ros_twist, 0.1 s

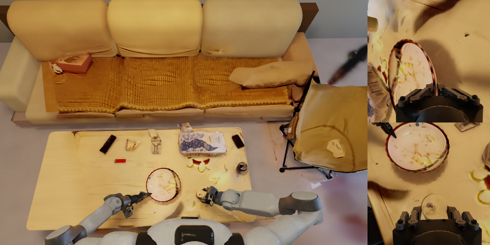R 283 -90 150, 24 44 -86, 89 -46 1, 50. L 289 232 72, 32 -60 -73, -39 62 -68, 9. Camera 66 31 1598, 44 -1 -90, 1 -100 1

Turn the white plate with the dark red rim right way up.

right_twist: {linear: {x: 0.000, y: 0.000, z: 0.000}, angular: {x: 0.00, y: 0.00, z: 0.00}}
right_gripper: {position: 0.040}
left_twist: {linear: {x: 0.000, y: -0.007, z: -0.022}, angular: {x: -0.04, y: -0.04, z: -0.12}}
left_gripper: {position: 0.000}
